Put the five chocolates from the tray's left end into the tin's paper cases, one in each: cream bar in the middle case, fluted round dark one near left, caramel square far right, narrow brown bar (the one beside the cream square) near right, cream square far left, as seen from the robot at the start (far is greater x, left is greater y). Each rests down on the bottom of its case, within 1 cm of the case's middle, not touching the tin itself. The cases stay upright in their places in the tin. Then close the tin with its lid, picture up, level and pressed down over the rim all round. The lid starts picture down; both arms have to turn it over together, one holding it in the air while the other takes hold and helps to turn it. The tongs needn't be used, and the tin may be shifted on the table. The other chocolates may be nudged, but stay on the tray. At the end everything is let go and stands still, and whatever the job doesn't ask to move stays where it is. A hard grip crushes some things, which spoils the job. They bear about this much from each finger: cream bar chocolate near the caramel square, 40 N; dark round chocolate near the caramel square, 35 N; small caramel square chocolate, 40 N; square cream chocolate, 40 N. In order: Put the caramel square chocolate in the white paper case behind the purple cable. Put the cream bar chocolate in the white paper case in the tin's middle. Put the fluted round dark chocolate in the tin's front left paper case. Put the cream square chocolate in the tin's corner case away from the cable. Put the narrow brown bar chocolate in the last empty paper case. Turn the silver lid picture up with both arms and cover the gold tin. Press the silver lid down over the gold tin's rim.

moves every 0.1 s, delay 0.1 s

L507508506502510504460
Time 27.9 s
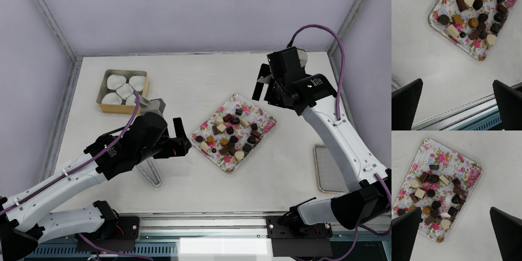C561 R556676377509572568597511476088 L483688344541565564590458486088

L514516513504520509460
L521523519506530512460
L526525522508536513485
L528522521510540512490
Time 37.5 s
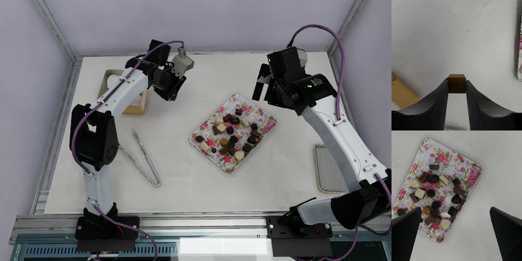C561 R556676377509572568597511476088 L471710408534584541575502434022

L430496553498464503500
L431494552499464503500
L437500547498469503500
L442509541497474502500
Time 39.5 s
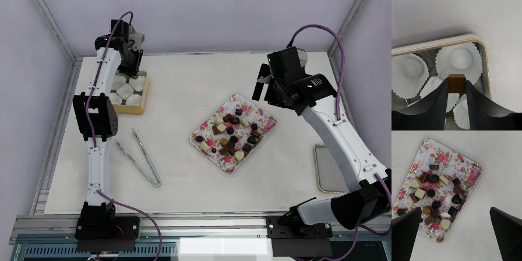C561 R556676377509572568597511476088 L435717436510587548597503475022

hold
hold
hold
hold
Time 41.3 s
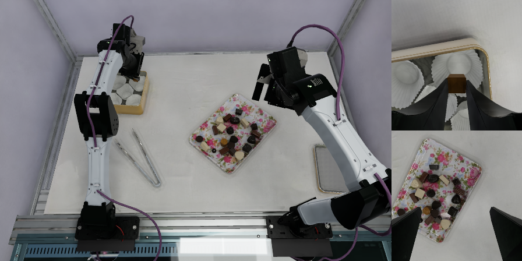C561 R556676377509572568597511476088 L436724436511588546597501477022

L502517502
L501516501498500500500
L501515501
L501515500498501500500
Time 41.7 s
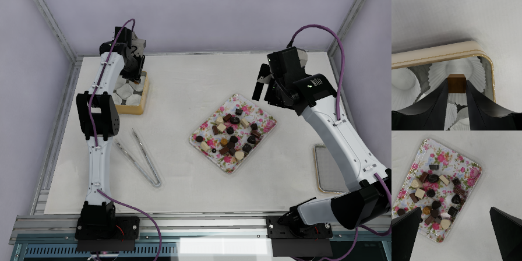C561 R556676377509572568597511476088 L436729436510589544597500477022

L501513501
L502511501499501500500
L501510502
L501508502
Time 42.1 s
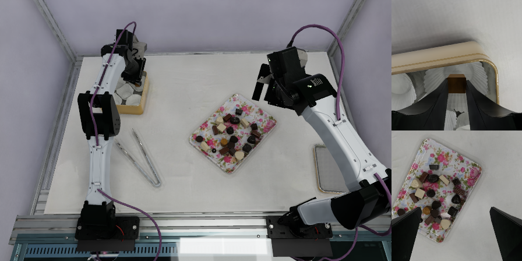C561 R556676377509572568597511476088 L436732436511590542597499477022

L501505502
L501501503
L501499503
L501499503
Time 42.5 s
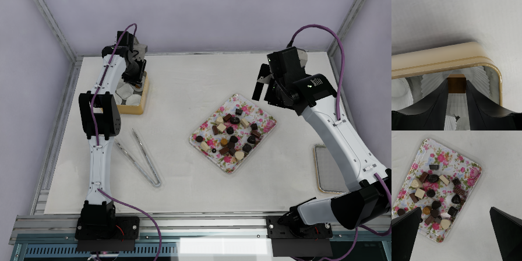C561 R556676377509572568597511476088 L436733436511590541597499477022

L501499503
L501499503
L501499503
L501499503
L501499502
L501499502
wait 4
L501499501501500501514
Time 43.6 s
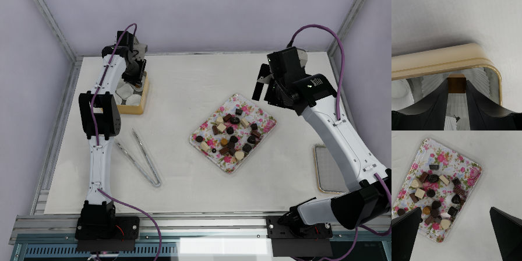C561 R556676377509572568597511476088 L436733436511590542597499477022

L501500500500500501507
L501500500500500501505
hold
hold
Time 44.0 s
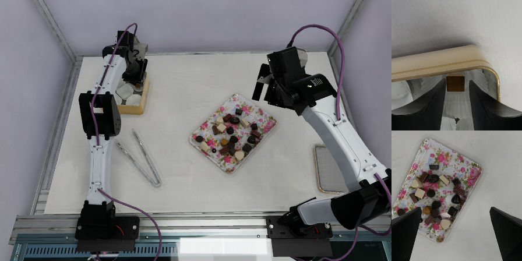C561 R556676377509572568597511476088 L437733437511590543597499476029

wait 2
L499493499501500501500
L499485499502500500500
L499474500504500500500
L498464500506500500500
L503446495509499500500
L508428490513497500500
L526427472513491501500
L541433460513486502500
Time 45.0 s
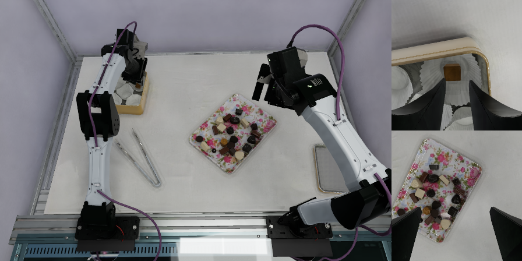C561 R556676377509572568597511476088 L439724433510588546597500478029

L553453450510479502500
L557471447506474501500
L552486446503468501500
L544493445501463501500
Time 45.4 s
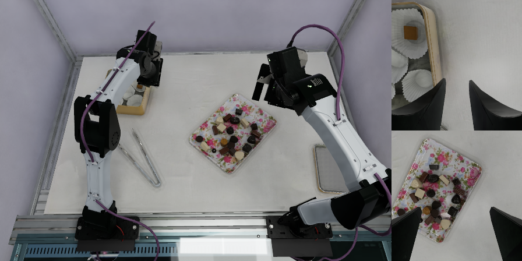C561 R556676377509572568597511476088 L462713416503586550600502491029

L538494442501461502500
L536491437500460502500
L535489434499459502500
L533488432499459503500
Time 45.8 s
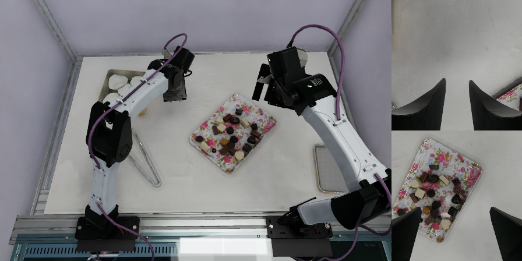C561 R556676377509572568597511476088 L481715398489588546598502519029

L533487434499459504500
L533492437499459505500
L525510440494467508500
L515523443491474512500
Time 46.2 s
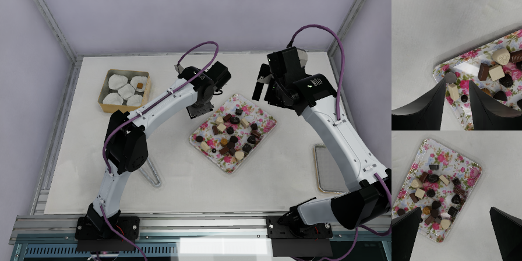C561 R556676377509572568597511476088 L502711380480589541588498548029

L504530453489485514500
L501530461488494513500
L493519475491497511500
L488509485494498508500
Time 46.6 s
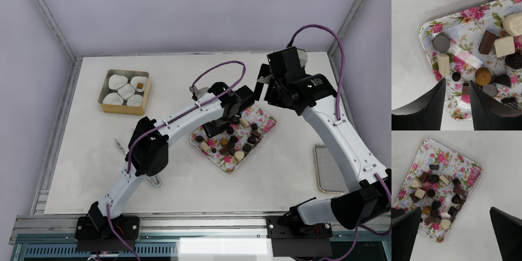C561 R556676377509573568597510476087 L509721368471591530583509554029

L486500492497498507500
L487496493497499506500
L487496493497499506500
L487497493497499506500
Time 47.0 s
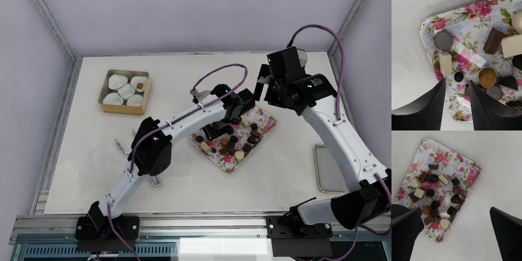C561 R556676377509573568597510476087 L509721368470591530583509555029

L486499493497499506500
L486500493497499506500
L486500493497499506500
L486500493498499506500
L486500494498499507500
L486500493498499507500
L486500494498499507500
L486500494498499507500
L486500493497499507500
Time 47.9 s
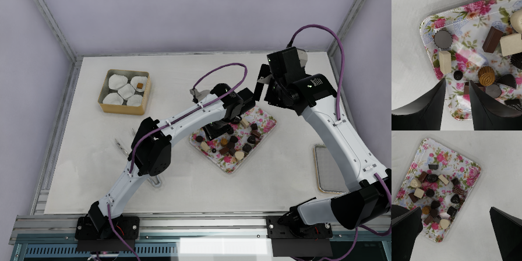C561 R556676377509573568597510476087 L509721368470591529583509556029

L486500493498500507500
L486500494497500507500
L486500494498500507500
L486500494498500507500
L486500494498500507500
L486500494498500507500
L486500494498500507500
L487500494498500506500
L489500496498500505500
L491500497499500504500
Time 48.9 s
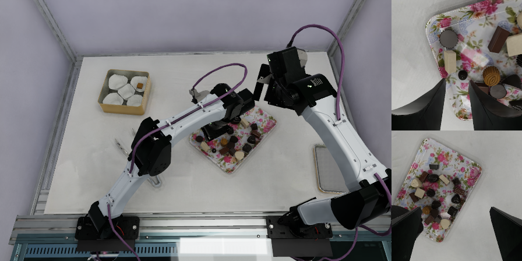C561 R556676377509572568597511477087 L507721367468591527582512555029

L493500498500500504500
L494501499500500503500
L494501500
L495501500
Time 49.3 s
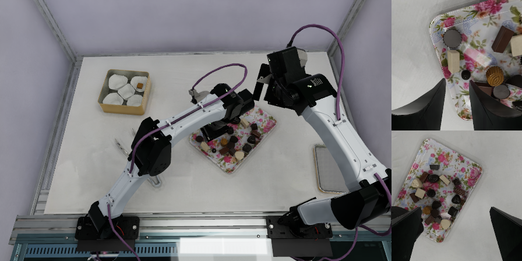C561 R556676377508572569597511477087 L507721366467591527582513555029

L495501500
L495501500
L495501500
L495501500
L495501500
L495501500
L495501500
L495501500
L496500500
L498499501
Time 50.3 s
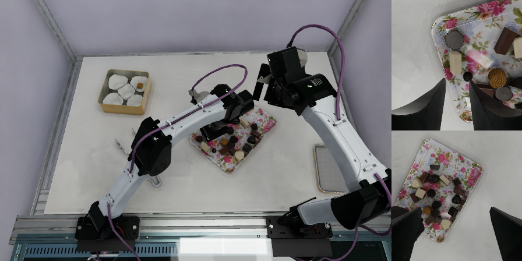C561 R556676377508572569597511477087 L506721366466590527582515555029

L499498501
L499498501
L499498501
L497503500499500502504
L494508498497501505500
L494515498496501507500
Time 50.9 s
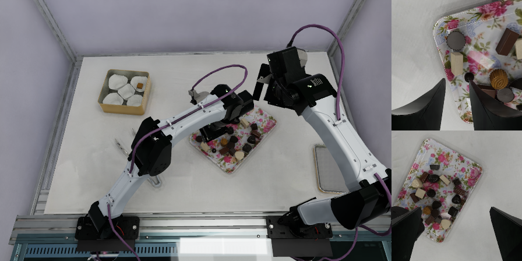C561 R556676377508572569597511477087 L505721366465590526582516555032

L495521499496501507500
L498520500496501505500
L501514502498501503500
L502509503
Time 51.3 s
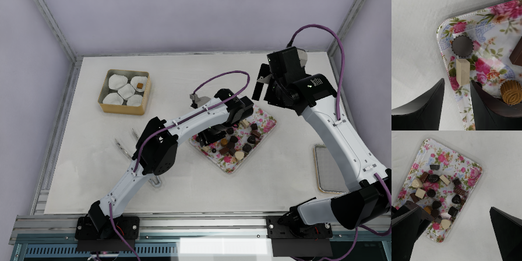C561 R556676377508572569597511477087 L503728365458588522580525554032

L502508503499501501500
L503505503
L503506504
L503506504500501500500
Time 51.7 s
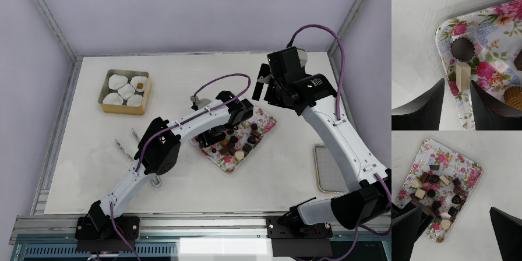C561 R556676377509572569597511476087 L503731364456587521580527554032

L504508504499501501500
L504510504
L503509503
L501504501
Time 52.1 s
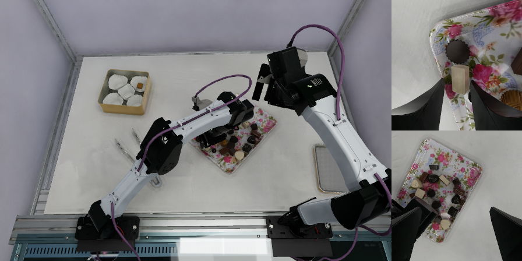C561 R556676377509572568597511476087 L503734365455587520579529553032

L501498502
L502498502
L502498502
L502498502
L502497502
L502498502
L502498502
L502498502
L502498502
L502498502
L502497502
L502498502
L502498502
L502498502
L502498502
L502498502
L502498502
L502498502
L502498502
L502498502
L501498502
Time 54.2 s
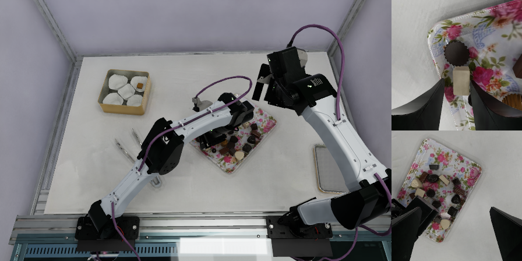C561 R556676377509572568597511476087 L504733365456587521580528553032

hold
hold
hold
L499500500499501500494
L499500500499500500494
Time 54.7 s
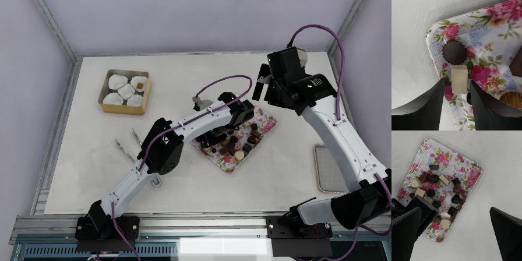C561 R556676377509572568597511476087 L504733365456587521580528553031

L499500500500500500489
L499500500500500500489
L500501499500500500489
L499501500500500500490
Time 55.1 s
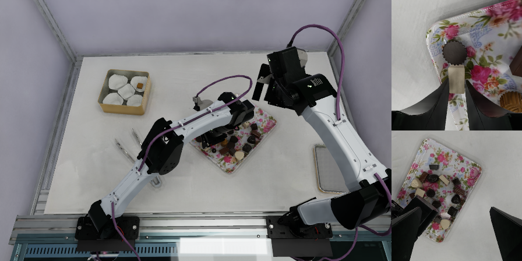C561 R556676377509572568597511476087 L504733365456587521580528553019

L499501500500500500490
L499501500500500500494
L499501500500500500494
L499492500501500499494
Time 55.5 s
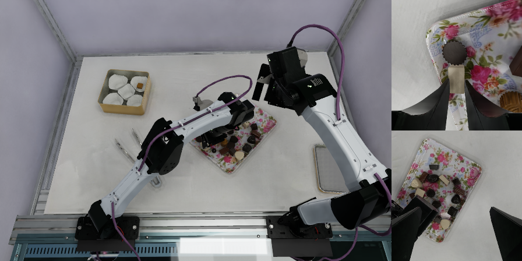C561 R556676377509572568597511476087 L504733365456587521580528553019

L499484500502500497504
L496467503505500495500
L493451505508500493500
L477440519512501496500
L462435532516502500500
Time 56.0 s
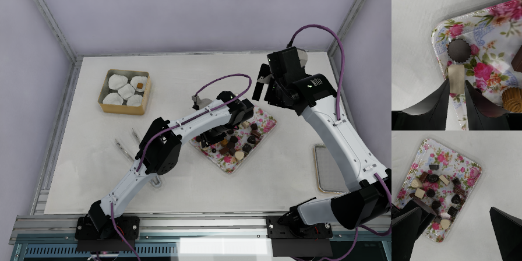C561 R556676377509572568597511476087 L503727365458588524582525552019

L444447544515502501500
L434461550513502502500
L434475553510503497500
L441480557510504492500
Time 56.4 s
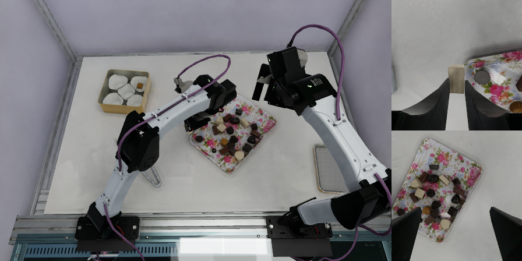C561 R556676377509572568597511476087 L480715379455584531580523555019

L446482558509505488500
L449482559510506485500
L452484557509507484500
L454485556508508483500
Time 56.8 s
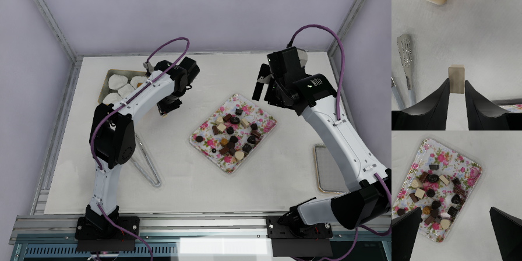C561 R556676377509572568597511476087 L461713392460586532581516557019

L456484556508509483500
L457484557508509482500
L457482558509509482500
L458481563510509483500
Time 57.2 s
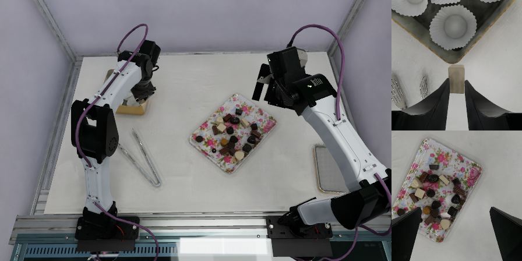C561 R556676377509572568597511476087 L441711405471589534583506556019

L463496559508506487500
L469510551505504490500
L477522540503500494500
L482524534503497496500
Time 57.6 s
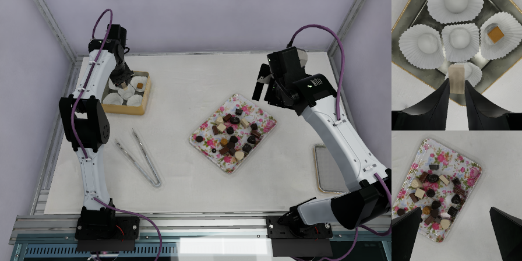C561 R556676377509572568597511476087 L425713419477590536582498557019

L493513525504498497500
L499502519506499497500
L502492515507500497500
L502488514507500497500
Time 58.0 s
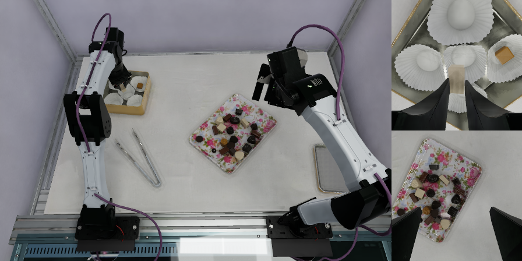C561 R556676377509572568597511476087 L423720422476591533581500558019

L503489514507500497500
L503489514507500497500
L502491513507500497500
L502492512506500497500
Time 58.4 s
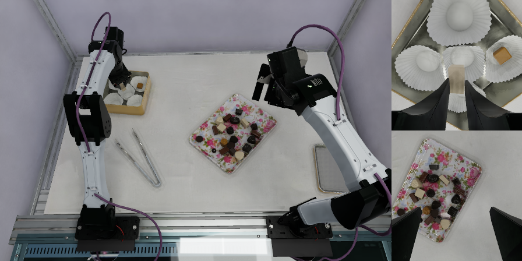C561 R556676377509572568597511476087 L423719423476591534581499558019

L502492512506500497500
L502492512506500497500
L502492512506500497500
L502492512506500497500
L502492512506500497500
L502494511506500497500
L502496508504500498500
L502497505503500499500
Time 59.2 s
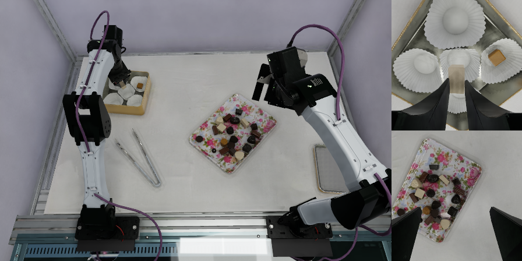C561 R556676377509572568597511476087 L423717425478590537581496558019

L502498503
L502498502
L502498502
L502498502
L502498501
L502498501
L502498501
L502498501
L502498501
L503504501500500499500
L505510500
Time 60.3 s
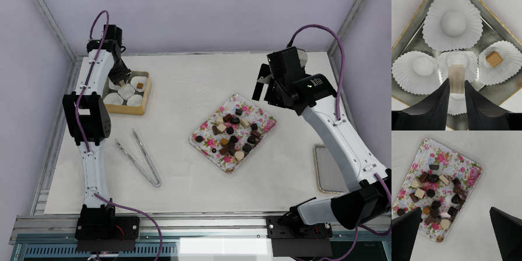C561 R556676377509572568597511476087 L423717425478590538581495558019

L505519499497500499500
L504528497494500500500
L503533496492500500500
L503536496492500500500
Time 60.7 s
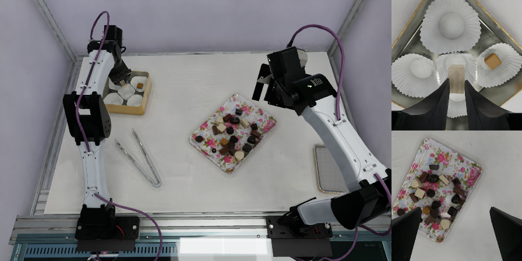C561 R556676377509572568597511476087 L423722426478591536581496558019

L503529496494500500500
L503520497496500500500
L503515498497500500500
L502517497496500500500
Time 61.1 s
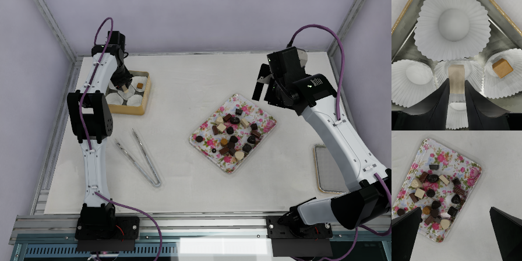C561 R556676377509572568597511476087 L423726426478592534581498558019

L502520497495500500500
L502521497495500500500
L503519497496500500500
L503514497497500500500
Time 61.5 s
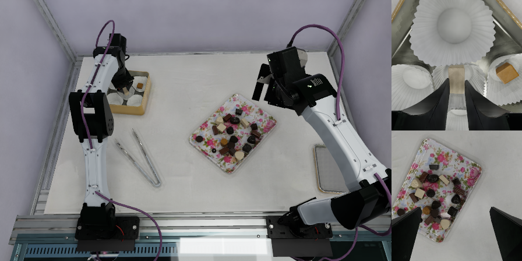C561 R556676377509572568597511476087 L423731425478593530581500558019

L503509498
L503509498
L502509497
L502509497
L502509497
L503509497
L503509497
L503509497
L503509497
L503509497
L502509497
L502508497
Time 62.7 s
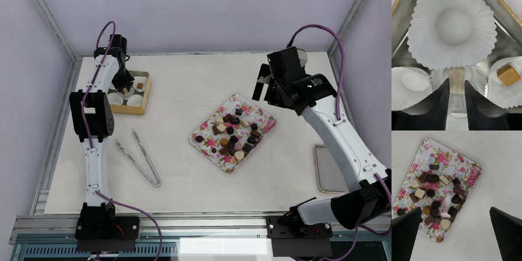C561 R556676377509572568597511476087 L423732425478593530581500558019

L502506497
L502505497
L502505497
L502505497
L502505497
L502505497
L502505497
L502505497
L502505497
L502505497
L502505497
L502505497
L502505497
L502505497498500500514
L502505497498500500506
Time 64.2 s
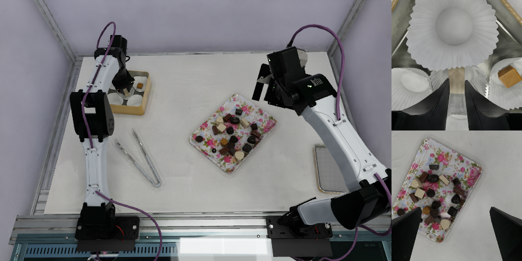C561 R556676377509572568597511476087 L423732425478593530581500558024

L501505498
L501504498
L502502498
L502501498
